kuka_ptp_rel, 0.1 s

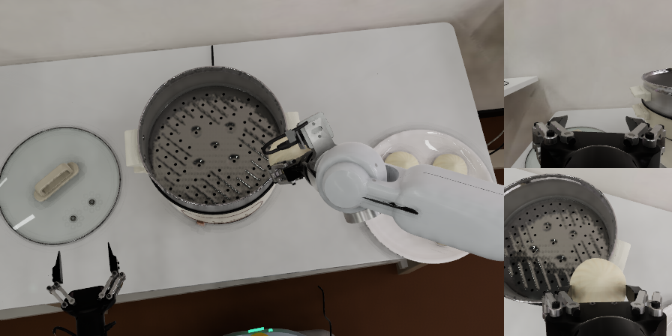R joints 30 43 -70 110 135 -35 55, 519 -84 261, 41 18 -89, 39 -92 0, 77. L joints 106 -76 -34 -122 -8 -3 -11, 387 318 210, 98 14 -15, 12 -99 -11, 90. Camera 188 18 1241, 31 -2 -95, -8 -100 0

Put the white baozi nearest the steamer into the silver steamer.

R: PTP_REL {A1 -0.01, A2 2.58, A3 0.04, A4 -1.33, A5 1.02, A6 0.96, A7 0.98}
R: GRIP(74.9)
